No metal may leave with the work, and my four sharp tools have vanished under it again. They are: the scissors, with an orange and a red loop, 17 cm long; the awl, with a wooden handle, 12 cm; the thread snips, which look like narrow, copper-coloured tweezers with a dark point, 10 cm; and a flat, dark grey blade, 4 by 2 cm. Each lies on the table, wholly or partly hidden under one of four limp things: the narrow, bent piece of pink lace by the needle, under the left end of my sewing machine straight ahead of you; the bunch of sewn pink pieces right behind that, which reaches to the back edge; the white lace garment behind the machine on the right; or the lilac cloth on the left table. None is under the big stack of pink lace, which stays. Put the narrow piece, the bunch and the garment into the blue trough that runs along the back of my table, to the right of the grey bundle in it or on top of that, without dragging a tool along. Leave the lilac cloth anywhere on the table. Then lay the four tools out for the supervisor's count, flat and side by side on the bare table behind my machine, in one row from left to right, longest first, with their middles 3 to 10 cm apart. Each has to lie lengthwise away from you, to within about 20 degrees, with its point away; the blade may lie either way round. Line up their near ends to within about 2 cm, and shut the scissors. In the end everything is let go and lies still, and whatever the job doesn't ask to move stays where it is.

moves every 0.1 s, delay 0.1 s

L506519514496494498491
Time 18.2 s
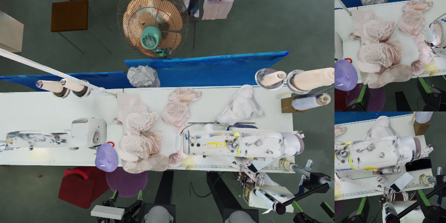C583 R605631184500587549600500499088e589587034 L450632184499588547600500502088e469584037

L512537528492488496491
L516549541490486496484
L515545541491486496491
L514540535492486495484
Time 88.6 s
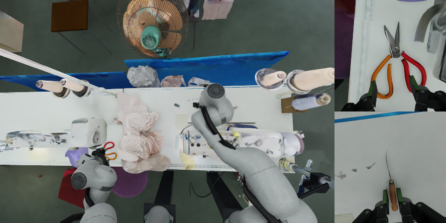C583 R534726272500599490600500501020e573618172 L377720193481598505472490595063e459577146

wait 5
R501485500
R501470500
R509473498500509500506
R517490496500517500506
R523506496500519500510
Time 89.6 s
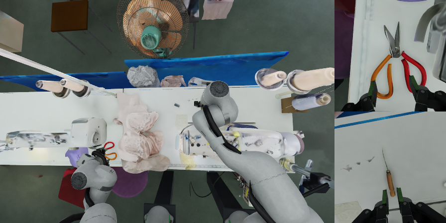C583 R537717272500599490600499492023e574612170 L377720193481598505472490595063e459577146

R521502498501519500505
R518496497501519500509
R520497497501519500505
R522501496500519501510
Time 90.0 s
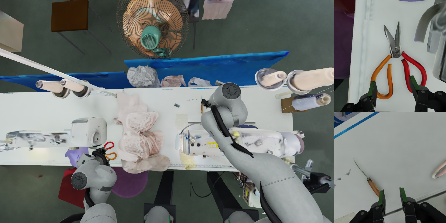C583 R546717271498600491593499464034e577607169 L377720193481598505472490595063e459577146

R523501497500519500506
R524500497501519500505
R525501497501519500500
R527503496501519500500
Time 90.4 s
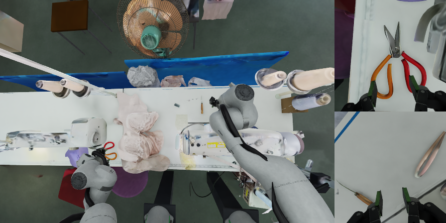C583 R556717270496600492579498439042e581603167 L377720193481598505472490595063e459577146

R529503496501519500500
R528504496501519500500
R528504495501519500500
R525503497501517500500
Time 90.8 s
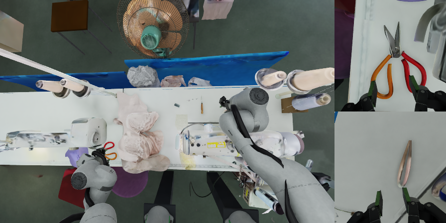C583 R568719268495600494558499419042e584599166 L377720193481598505472490595063e459577146

R521503498501514500500
R514502499501510500500
R510502499501507500500
R504500499501503501500
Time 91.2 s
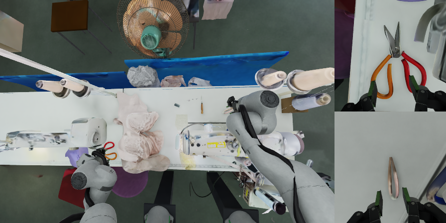C583 R576720268494600496542499409042e586598165 L377720193481598505472490595063e459577146

hold
hold
hold
hold
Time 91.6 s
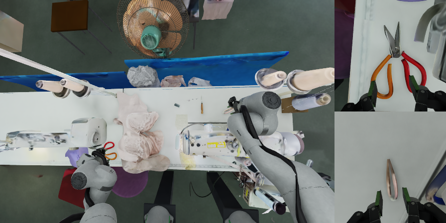C583 R577720267494600497541500409042e586597164 L377720193481598505472490595063e459577146

hold
hold
hold
R500504501
R501506500500501500500
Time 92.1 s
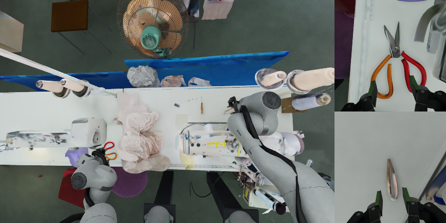C583 R577720267494600497541500409042e586597164 L377720193481598505472490595063e459577146

R502507500
R502506500
R501506500
R501506500500501500500
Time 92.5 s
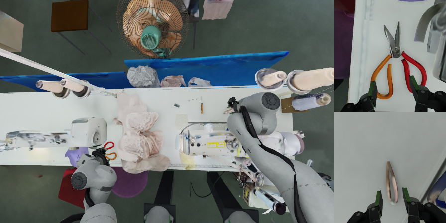C583 R578723267493600497540500408042e586598165 L377720193481598505472490595063e459577146

R500506501
R500506501
R500506501
R500505501
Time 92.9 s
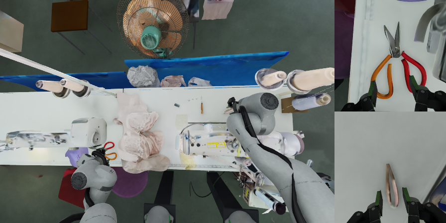C583 R578725267493600497539500408042e586600166 L377720193481598505472490595063e459577146

R500503501
R500503501
R500503500
R500503501
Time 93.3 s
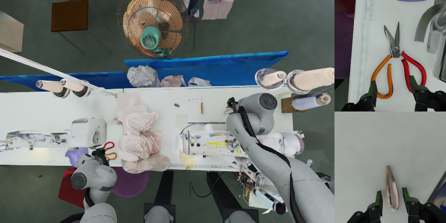C583 R578727267493600497539500408042e586600166 L377720193481598505472490595063e459577146

R500502501
R500503501
R500504500
R500505500
R500500500
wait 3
R500499500500500500478
R500498500500500500478
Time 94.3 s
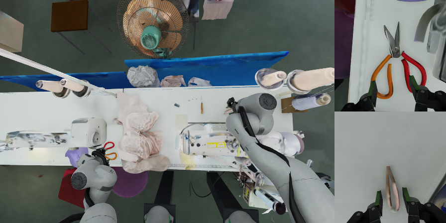C583 R578727267493600497539500408041e586601167 L377720193481598505472490595063e459577146

R500499500500500500461
R500500500500500500470
R500500499500500500480
R500500500500500500480
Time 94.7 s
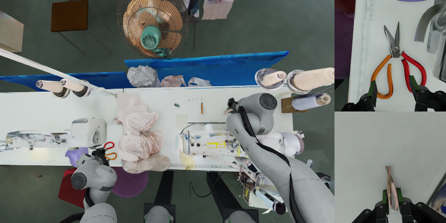C583 R578727267493600497539500408020e586601166 L377720193481598505472490595063e459577146

R500500499500500500480
hold
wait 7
R500485500
R500470500
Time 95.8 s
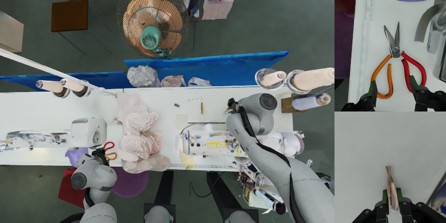C583 R578726267493600497539500408020e586600166 L377720193481598505472490595063e459577146

R482471503500485501490
R464485506499471501490
R454501510499466501490
R460499512500467501490
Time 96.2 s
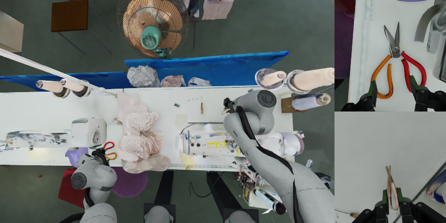C583 R568718268493600495563501423020e584598165 L377720193481598505472490595063e459577146

R467493510500467502490
R469493508499466501490
R472499508499466501490
R476501508500467501490
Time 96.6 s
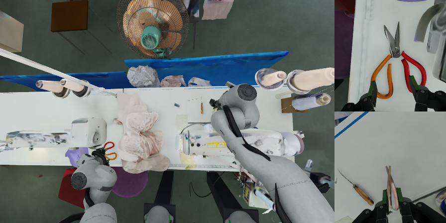C583 R553717270494599491593502464020e581604168 L377720193481598505472490595063e459577146

R484507507500473501490
R488511505500479501490
R494517505500490500490
R499519504
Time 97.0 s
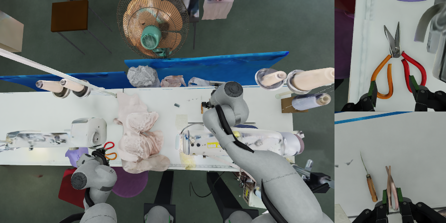C583 R546721271496599489600504499020e579611171 L377720193481598505472490595063e459577146

R502513503
R501509503
R500502503
R501500503
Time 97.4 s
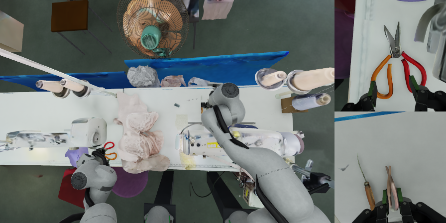C583 R545726272496599489600504500020e578615172 L377720193481598505472490595063e459577146

R501499502
R502499502
hold
hold
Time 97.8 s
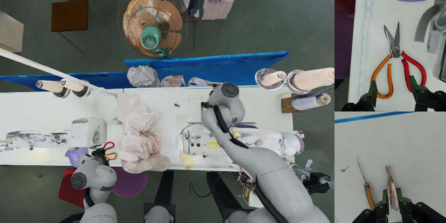C583 R546726272497599489600503500020e578615172 L377720193481598505472490595063e459577146

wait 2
L501501503
L502503506499500500500
L502504506
L501504506498500501500
L501503506
L502502506498500500500
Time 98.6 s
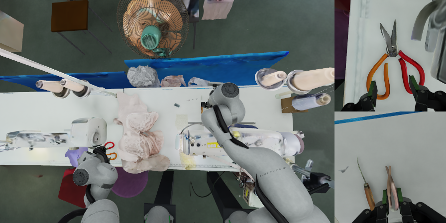C583 R546726272497599489600503500020e578615172 L378721195480598503472491596063e460579148

L501504504
L500505503
L500505503
L501506502
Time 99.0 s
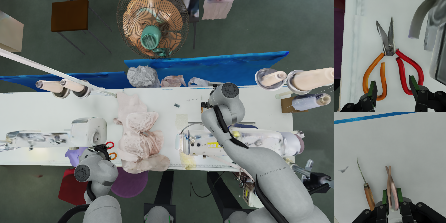C583 R546726272497599489600503500020e578615172 L378723197480598502472493596063e461581150

L500506501
L500507500
L499507501
L500507501
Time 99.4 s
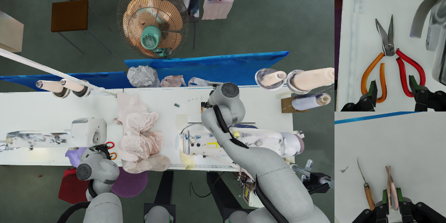C583 R546726272497599489600503500020e578615172 L378725197480598501472493596063e460582151

L500505501
L500503501
L500502501
L499504500
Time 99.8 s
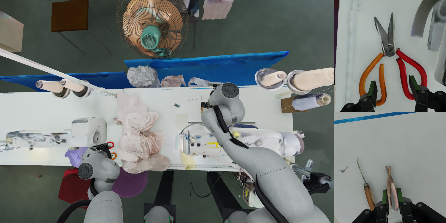C583 R546726272497599489600503500020e578615172 L378727197480598502472493596063e459583152

L499504500
L500505500
L500500500
hold
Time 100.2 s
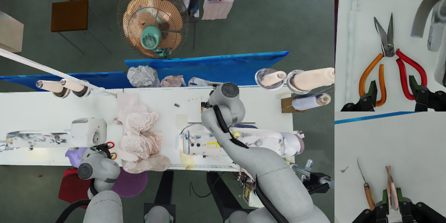C583 R546726272497599489600503500020e578615172 L378727197480598502472493596063e459583152

L500499500
hold
L501499498499500500489
L501500497497500500489
L501499496496500500480
L501500496497500500489
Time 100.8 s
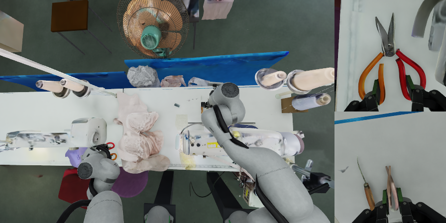C583 R546726272497599489600503500020e578615172 L378726197480598500472495596051e460583152

L501499496498500499479
L501500495497500499489
L501500497498500499460
L501500500499499500470
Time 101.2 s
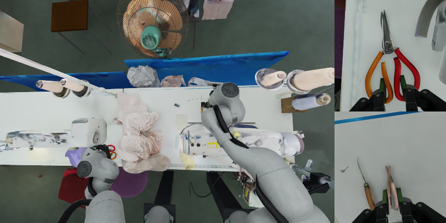C583 R546726272497599489600503500020e578615172 L379726195481598496472498596030e461583153

L501500500500500500470
L501500499500500500470
L500500499
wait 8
R500500500500500500514 L498480491
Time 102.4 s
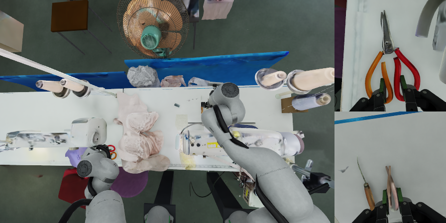C583 R546726272497599489600503500020e578615172 L379726195481598496472499596030e462582152

R500500500500500500509 L496460482
R500485500500500500509 L506444482503503496490
R500470500 L517444486505507493490
R511455490501501499500 L522446490506509492490
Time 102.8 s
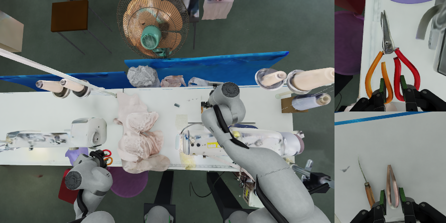C583 R546723273497599490600503500029e579612171 L380711190484599500475496597030e461573138

R521454479503501499500 L518455493504507493490
R517475482 L513469494502505495490
R505494492 L504485495
R506489492501500501500 L514476500502506498490e465503441
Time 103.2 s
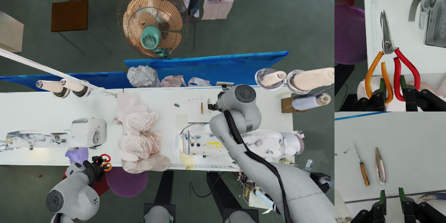C583 R552708268498600493600502499028e582596163 L387696188494600506484493598030e448562107

R520468483503501500500 L530465505503510496490
R531446474505501500500 L541465514501514499490
R528450472505500500500 L541477515498516503490
R524462475504500500500 L548491524495517505490
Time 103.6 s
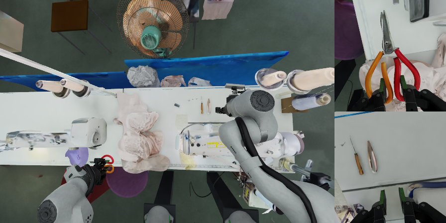C583 R560693262498600497600502498028e585585154 L400684191499600510501490600030e439564087

R525462476504501500500 L548491528496516504490
R526456475505501500500 L543491527496515504490
R526456473506500500500 L544491527497515503490
R526460472508499500500 L546492528497516503490
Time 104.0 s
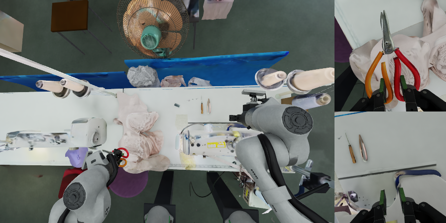C583 R571676253499600504600501498028e588571138 L421681202495600505526497596030e442562094

R527460472509499500500 L546492529497516503490e526495529
R527460471510500500500 L545492528496515504490e530496530
R526460471510500500500 L545493529496516504490
R526461471510499500500 L545496531497516503490
